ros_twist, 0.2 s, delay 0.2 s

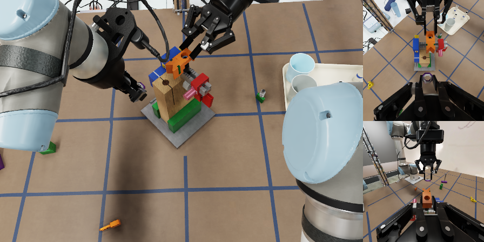R 576 -26 307, -62 68 -38, 74 67 -1, 28. L 486 94 300, 23 -25 -94, -75 -67 0, 31. Camera 170 -22 809, 41 3 -91, -2 -100 -4

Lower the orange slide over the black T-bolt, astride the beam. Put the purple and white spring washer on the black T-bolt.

right_twist: {linear: {x: -0.003, y: 0.002, z: -0.010}, angular: {x: 0.00, y: 0.00, z: 0.00}}
right_gripper: {position: 0.000}
left_twist: {linear: {x: 0.000, y: 0.000, z: 0.000}, angular: {x: 0.00, y: 0.00, z: 0.00}}
left_gripper: {position: 0.000}
